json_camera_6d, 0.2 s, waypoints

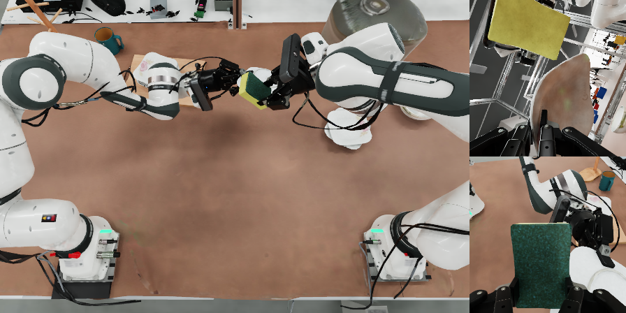R 79 -178 799, -69 15 71, 16 -92 35, 54. L 48 -260 892, 91 -2 -42, 32 67 67, 10. Camera 1032, -1 -36 -93
{"right": {"position": [0.079, -0.178, 0.799], "rotation": [-0.707, -0.355, -0.611, 0.157, -0.922, 0.353], "gripper": 0.054}, "left": {"position": [0.048, -0.260, 0.892], "rotation": [-0.264, 0.744, -0.614, 0.322, 0.668, 0.671], "gripper": 0.010}}

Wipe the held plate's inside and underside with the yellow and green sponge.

{"right": {"position": [0.079, -0.178, 0.797], "rotation": [-0.706, -0.354, -0.613, 0.156, -0.922, 0.354], "gripper": 0.013}, "left": {"position": [0.048, -0.257, 0.891], "rotation": [-0.271, 0.747, -0.607, 0.304, 0.664, 0.683], "gripper": 0.000}}
